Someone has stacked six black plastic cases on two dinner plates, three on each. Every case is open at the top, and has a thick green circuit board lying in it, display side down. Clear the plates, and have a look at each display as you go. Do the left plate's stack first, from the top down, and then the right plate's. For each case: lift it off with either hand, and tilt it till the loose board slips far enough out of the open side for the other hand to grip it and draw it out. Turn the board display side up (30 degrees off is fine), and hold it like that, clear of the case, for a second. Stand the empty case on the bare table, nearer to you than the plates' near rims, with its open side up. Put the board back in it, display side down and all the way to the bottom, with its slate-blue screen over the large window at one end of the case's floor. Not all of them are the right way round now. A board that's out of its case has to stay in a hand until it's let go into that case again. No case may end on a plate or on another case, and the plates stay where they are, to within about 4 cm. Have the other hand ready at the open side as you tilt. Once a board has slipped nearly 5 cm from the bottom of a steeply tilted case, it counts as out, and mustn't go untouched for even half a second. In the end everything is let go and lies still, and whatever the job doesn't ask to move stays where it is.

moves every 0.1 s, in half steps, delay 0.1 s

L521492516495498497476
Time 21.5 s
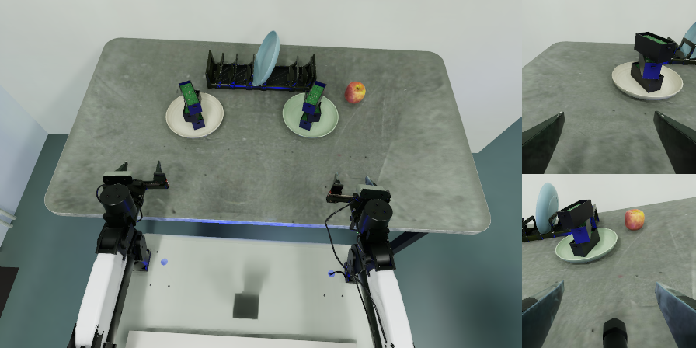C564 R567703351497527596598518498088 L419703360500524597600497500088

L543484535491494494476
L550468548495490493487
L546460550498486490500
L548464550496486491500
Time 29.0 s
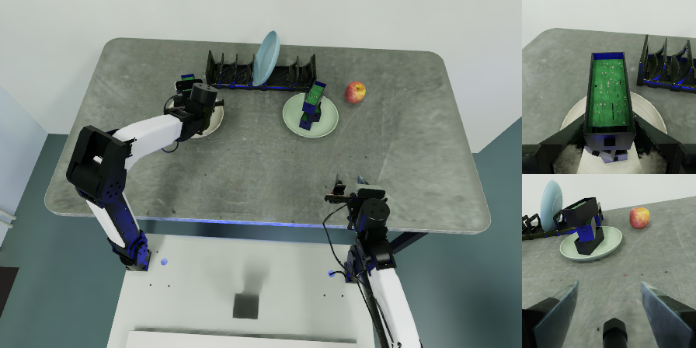C564 R563704351493528596598518502060 L450695414477548585597509521040

R445450522512504518500 L532456486516538521490
R445450522512504520500 L537458481517538523490
R443452521510504522500 L541458478519536523490
R441452521509502525500 L544458473521534525490
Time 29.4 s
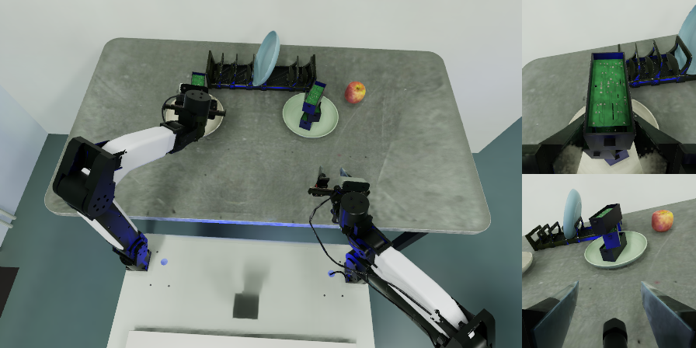C564 R550698354489525596596526505060 L455691410492541591597523498040

R441454521509500525500 L545460471523534524490
R441454521509500525500 L545458469525532524490
R439456522509498525500 L547458469527532523490
R439456522507498525500 L549456466529530523490
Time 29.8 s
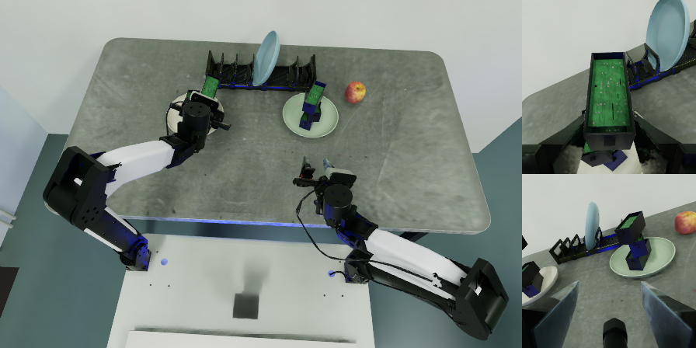C564 R538691358484520597592538508060 L463687403507531595590540481040

R439456522507496527500 L549458466529528523490
R439456522506496529500 L546458465531526523490
R439460522504494530500 L546456465533526522490
R439460522504494530500 L546456465535524522490
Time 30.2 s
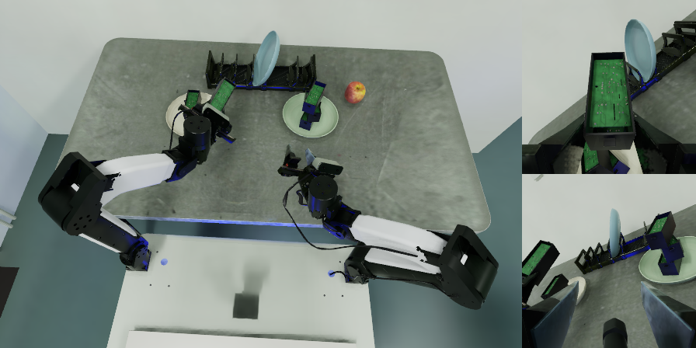C564 R526684362477513596585552513060 L472683396520519596577558472040

R437460522504492532500 L546456465537522522490
R435460522503488536500 L543456468537520522490
R435458522501486538500 L539458468537520522490
R439460522500484541500 L537458469539518521490
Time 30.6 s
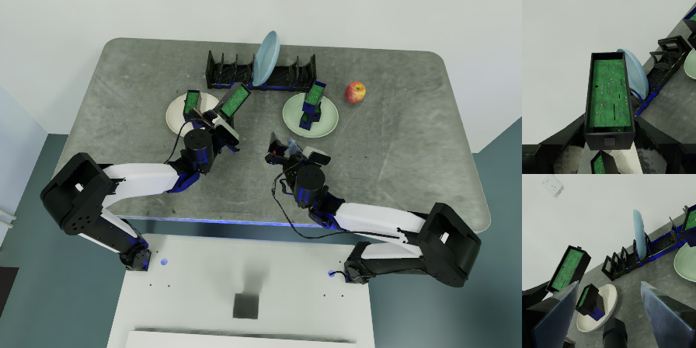C564 R516678366472507596574565517060 L479679391530507595563573474040

R448466518497484539500 L533462471536516518490
R468480512497488527500 L523468481527512511490
R474482511497490527500 L517466485528510509490
R476484513497488527500 L517470483529510511490
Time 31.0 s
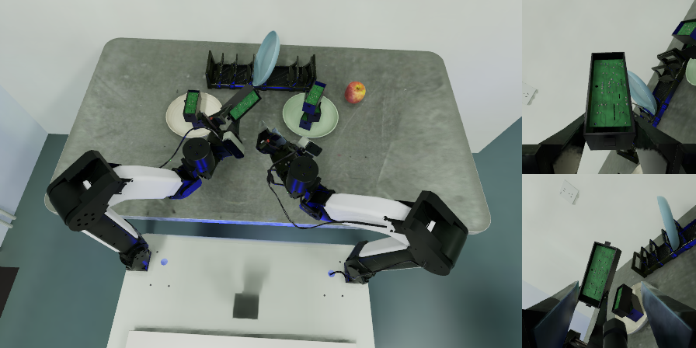C564 R507671370462499593554581523060 L485675386540494592548586484040

R478484512497488527500 L517470483528510509490
R480482512495486529500 L517466483533510512490
R480480514493482536500 L517464483537510515490
R485488509495486525500 L513462483539508515490
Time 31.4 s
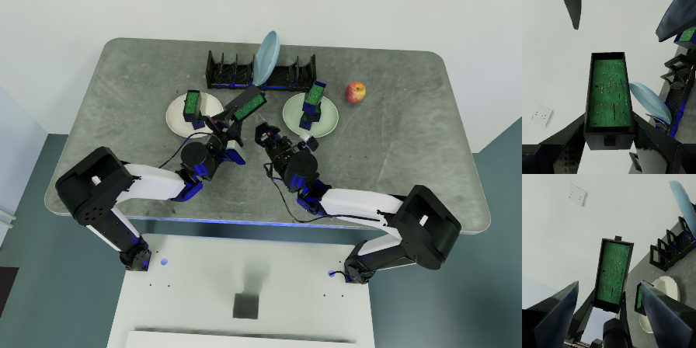C564 R503668372456494590537590524060 L488672383546484587538592496040

R492496501498494511500 L508462488537506511490
R496502501 L502466491530504509490
R496504503 L501474494519504505490
R496506501 L499482494510502498490
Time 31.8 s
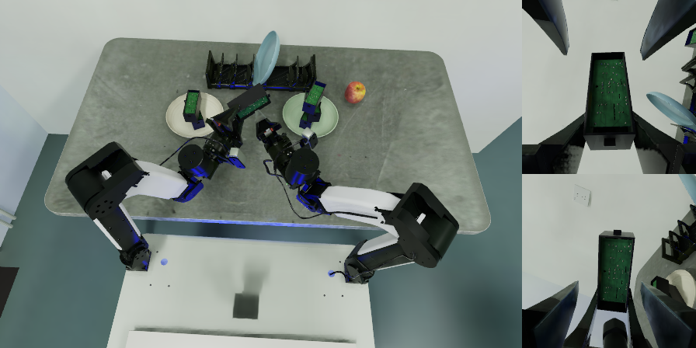C564 R502666373454491588528593524060 L490668382551474582529595512040

R496504501 L499488496506502497490
L499488496503502495490
L499488496
L499488496
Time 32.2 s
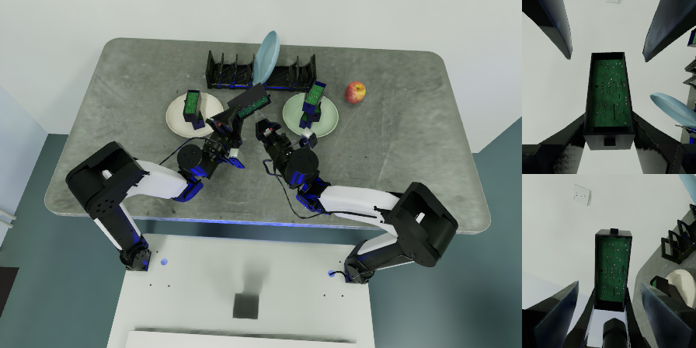C564 R502667373454491588528593524060 L490668382552473581528595514040

L499490496
L500492498
hold
hold
